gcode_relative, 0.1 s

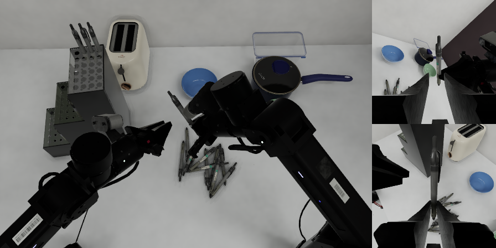R 291 -13 311, 35 56 -75, 80 -59 -7, 10. L 275 53 338, 68 -70 -23, -40 -62 67, 25. Camera 0 0 902, 44 1 -90, 0 -100 -1

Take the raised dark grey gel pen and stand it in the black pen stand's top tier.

T1 G91 G1 X0.0 Y0.0 Z0.0 A0.0 B0.0 C0.0 S0.0
T2 G91 G1 X0.4 Y-1.6 Z-1.4 A-0.2 B0.3 C0.0 S25.8
